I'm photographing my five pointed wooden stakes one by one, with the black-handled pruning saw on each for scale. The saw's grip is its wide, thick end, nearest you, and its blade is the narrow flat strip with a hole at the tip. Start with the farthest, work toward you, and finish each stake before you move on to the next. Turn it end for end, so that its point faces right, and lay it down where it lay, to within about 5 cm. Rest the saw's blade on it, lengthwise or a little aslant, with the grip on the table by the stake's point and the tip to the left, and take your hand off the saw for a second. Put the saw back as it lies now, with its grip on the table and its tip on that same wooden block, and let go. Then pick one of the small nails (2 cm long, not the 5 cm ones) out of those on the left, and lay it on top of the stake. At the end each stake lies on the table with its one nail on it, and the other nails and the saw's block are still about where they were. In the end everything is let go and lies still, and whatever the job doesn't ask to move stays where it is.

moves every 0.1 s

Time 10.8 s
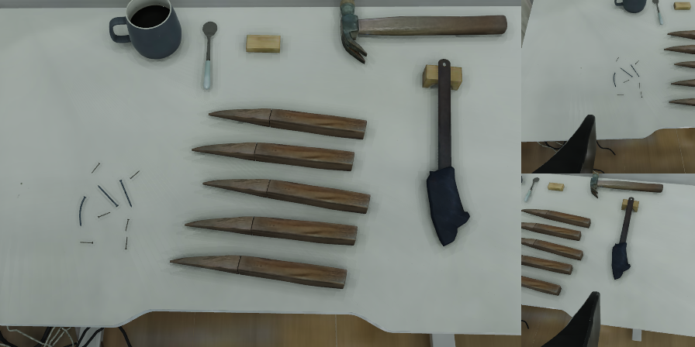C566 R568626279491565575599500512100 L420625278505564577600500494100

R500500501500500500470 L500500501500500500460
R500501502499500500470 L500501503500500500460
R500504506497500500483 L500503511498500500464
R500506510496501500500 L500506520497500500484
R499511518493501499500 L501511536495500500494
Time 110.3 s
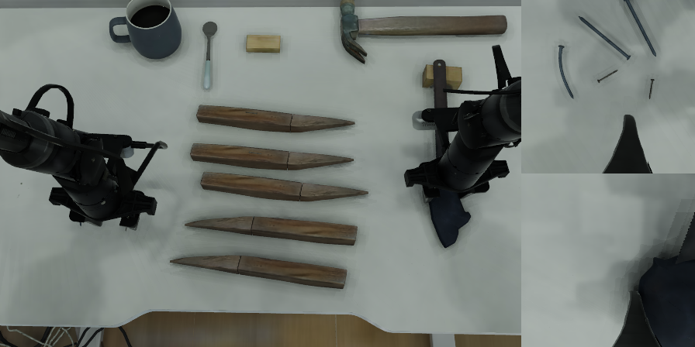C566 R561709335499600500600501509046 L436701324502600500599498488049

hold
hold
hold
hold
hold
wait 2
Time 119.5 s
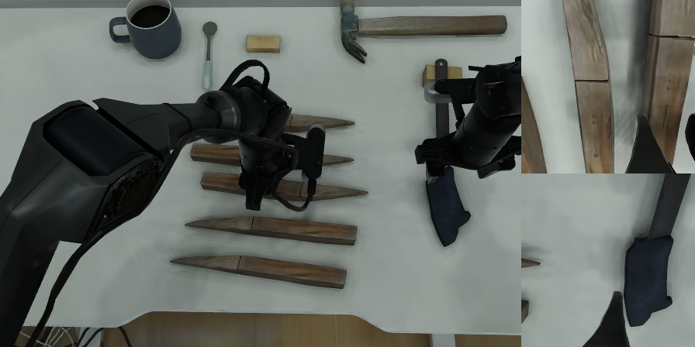C566 R561692336500600501600500508069 L491705340500600499483499401032

L500500500500500500517
L500497500500500500505
L500495500
L504487494500499501500
L508478488500499502500
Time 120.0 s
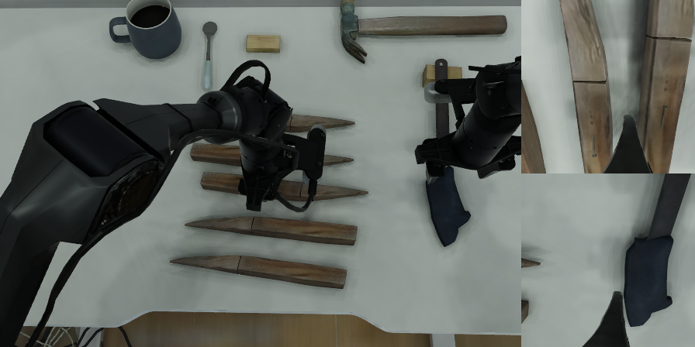C566 R561692336500600501600500508069 L492704339500600498483498401049

L518475474500498505500
L525476463501498507500
L526484458501498509500
L525490459501498509500
L516494473502498507500
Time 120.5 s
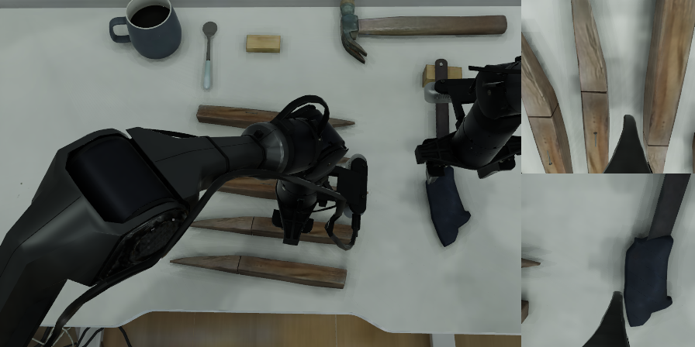C566 R561692336500600501600500508069 L503697323492600498485497401049

L509496486502498504500
L501498496501498503500
L497499501
L496500502
L496500502
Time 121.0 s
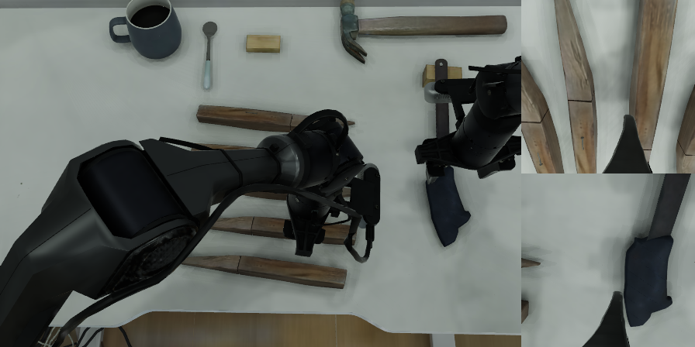C566 R561692336500600501600500508069 L505696321490599499487498401049

L496500502
L497500502
L497500501
hold
hold
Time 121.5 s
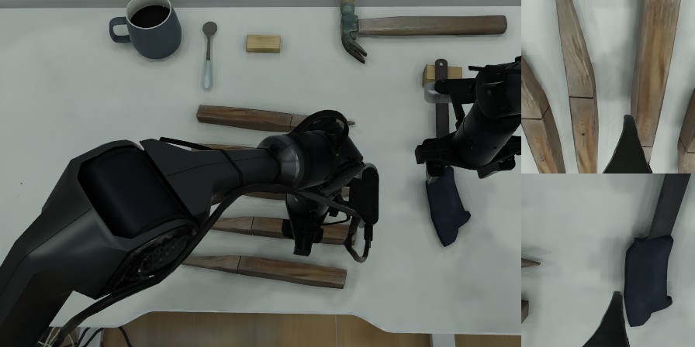C566 R561692336500600501600500508069 L504696321489599500487498401049

hold
L499502500
L499505501
L497516502
L496527503
L496534503
L496536503
L497527502
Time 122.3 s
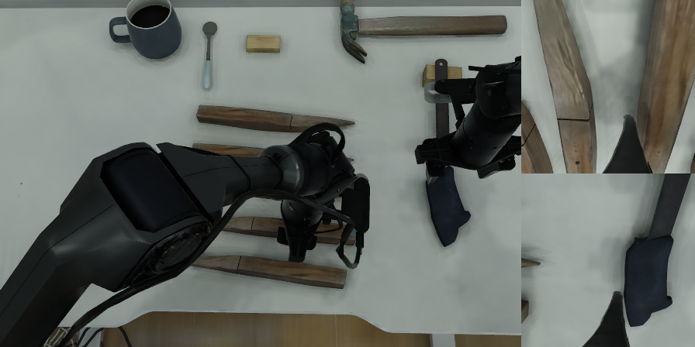C566 R561692336500600501600500508069 L502707321487599499487497401049

L498518501
L499509501
L500504501
L500503501
L500502501
L500502501
hold
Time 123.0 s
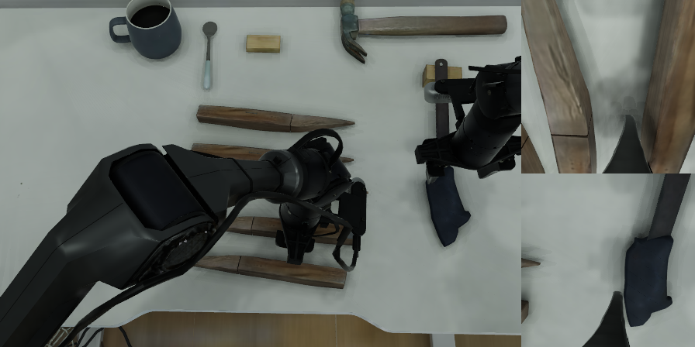C566 R561692336500600501600500508069 L502710322488599499487498401049

hold
hold
L499501499
hold
hold
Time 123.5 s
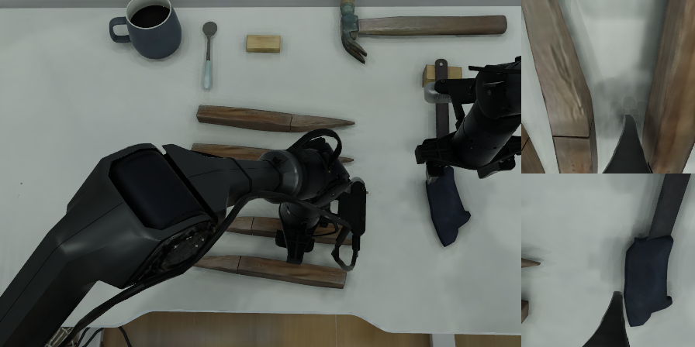C566 R561692336500600501600500508069 L502710322488599499487498401049

hold
hold
L500500500500500500460
L500500500500500500460
L500500500500500500466
L500500500500500500474
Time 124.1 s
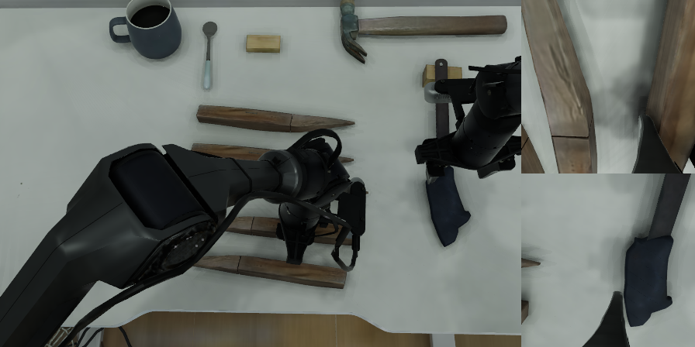C566 R561692336500600501600500508069 L502710322488599499487498401027

L500500500500500500475
L500500500500500500475
L500495499
L500490500
L499475500500496500490
L499459501501492500490
L497459501500477500490
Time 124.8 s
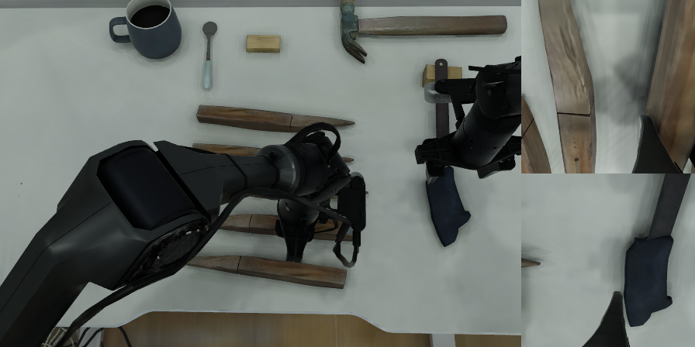C566 R561692336500600501600500508069 L501706322488599499490498401027

L494466501500463500490
L491479500499448500490
L490487500499440499490
L490491500499435499490
L490492500499434499490
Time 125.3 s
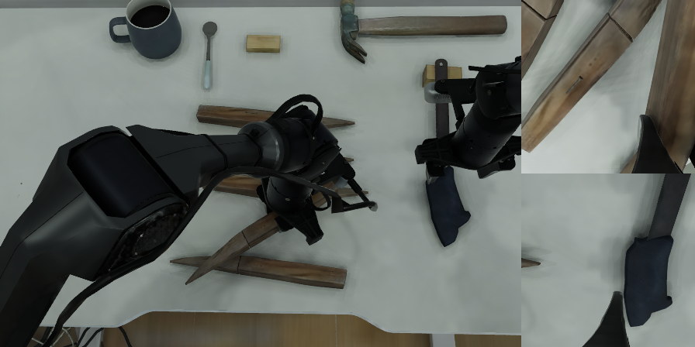C566 R561692336500600501600500508069 L497699323490599492560500420027

L489492499499433499490
L490492499499433499490
L492492501500433498490
L493492503501433497490
L494492503501434497490
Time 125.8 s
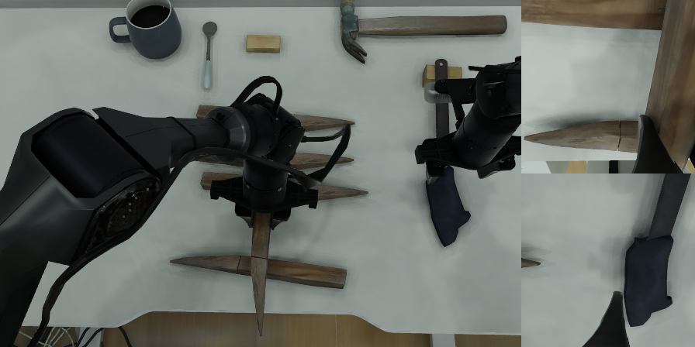C566 R561692336500600501600500508069 L490699322498599486600502500027

L494492504501434497490
L494492504501433497490
L494492504502433497490
R500503499 L493495505502434497490
R500506499500499500500 L493498505502435497490
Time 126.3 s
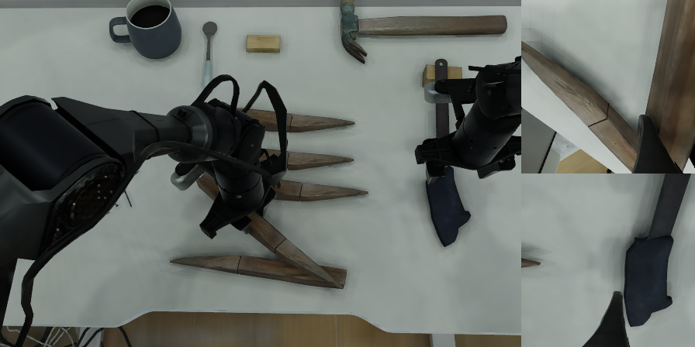C566 R561692336500600501600500508069 L485699322506599491568502573027

R499520499 L495508506502444497490
R499534498499497500500 L497517505502453497490
R499544499 L500523505502470497490
R499545501 L501528503501483498490
R499533504 L501522501500492499490
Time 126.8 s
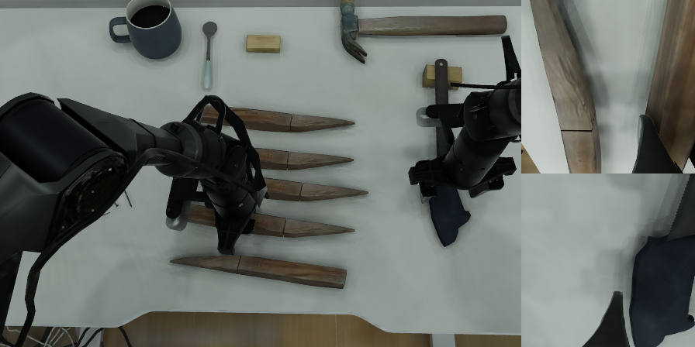C566 R562705333500600497600501509069 L483707324511599500517498598027

R498521507 L502514501500496499490
R498509509503499500500 L502505501
R498504508 L503501502
R498502507 L503499502
R499502507 L502499502
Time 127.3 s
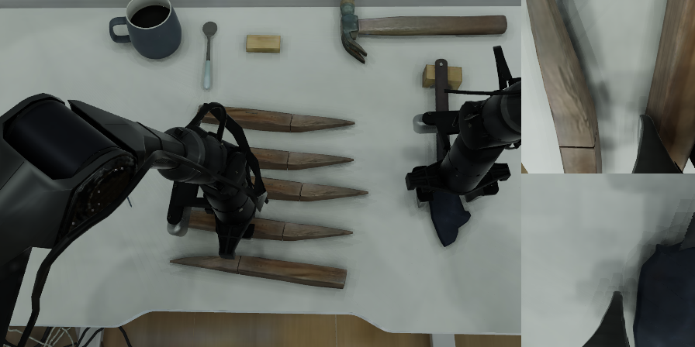C566 R562709334500600498600501509069 L483710324511599500515498599027

R499501506 L502499501
R499501506 L502499501
R499501506 L502499501
R499501504 L502499501
hold
hold
